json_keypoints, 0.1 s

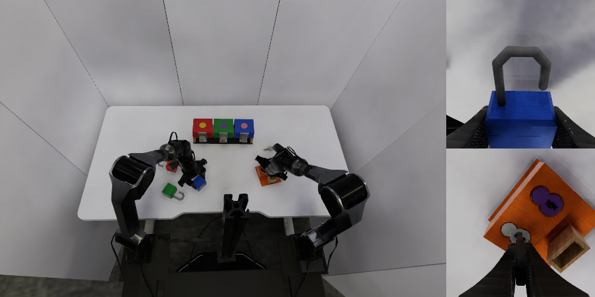R 293 -181 72, 29 8 -95, -56 -79 -23, 7. L 248 111 50, -23 -25 -94, 73 -68 0, 48. Camera -140 27 1003, 50 -2 -86, -1 -100 2
{"right": {"points": [258.2, -190.2, 186.1, 300.2, -170.4, 74.6, 285.3, -191.6, 68.4]}, "left": {"points": [275.0, 141.1, 163.1, 272.5, 88.2, 50.2, 222.6, 134.6, 50.1]}}

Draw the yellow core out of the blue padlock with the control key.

{"right": {"points": [257.3, -188.6, 185.0, 296.3, -171.0, 72.4, 289.1, -189.3, 68.8]}, "left": {"points": [275.3, 141.0, 163.3, 256.9, 102.9, 50.3, 238.7, 119.8, 50.3]}}
